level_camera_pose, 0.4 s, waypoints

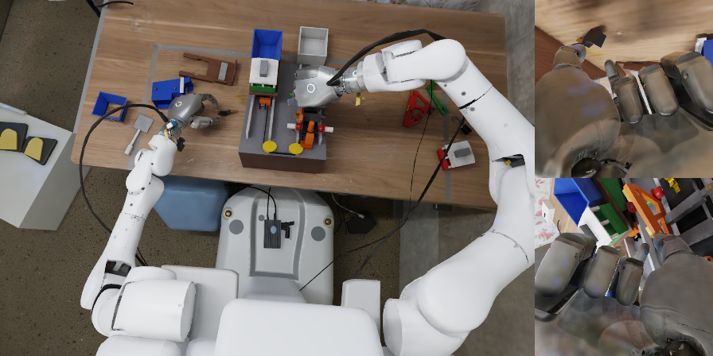R 97 796 369, 0 90 43, 98 8 -16, 10, tips -56 -150 233, -54 -168 233, -29 -143 139, -8 -144 134, 11 -149 126. L -163 990 418, 49 86 17, -25 -5 97, 30, tips -65 147 220, -63 186 222, -33 153 124, -12 156 120, 8 161 112. Camera 1037, 0 98 20, 100 0 0
R524699342500590543598508484010t500500500i500500500m500500500r500500500l500500500 L459747355549586517475495597030t500500500i500500500m500500500r500500500l500500500

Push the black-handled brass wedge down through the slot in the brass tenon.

R524699342500590543598508484013 L463756357546586522464495593033
